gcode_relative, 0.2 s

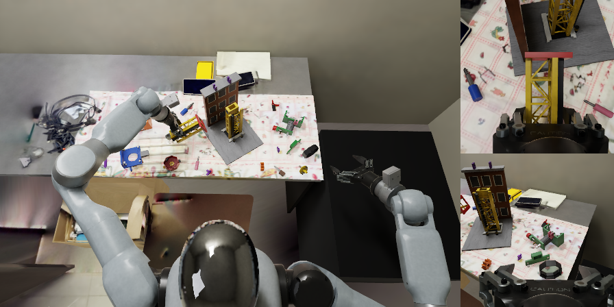R 417 -435 246, 75 34 -57, 40 -92 -2, 101. L 638 177 113, 14 -30 -94, -93 -36 -2, 56. Camera -1 -19 1221, 43 -1 -90, -2 -100 0

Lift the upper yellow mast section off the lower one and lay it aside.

T2 G91 G1 X8.5 Y14.5 Z-15.1 A4.2 B2.2 C-0.4 S14.2
